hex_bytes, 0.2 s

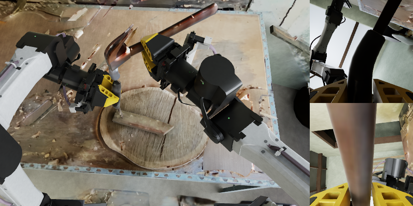R -24 415 315, -71 -4 70, -9 99 -4, 21. L -113 552 259, 91 31 -29, 15 39 91, 23. Camera 805, -1 92 39, 100 1 0

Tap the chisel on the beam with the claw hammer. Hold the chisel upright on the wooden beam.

8008197FF7F0802809FFF7FB7F97FB800800800FFF
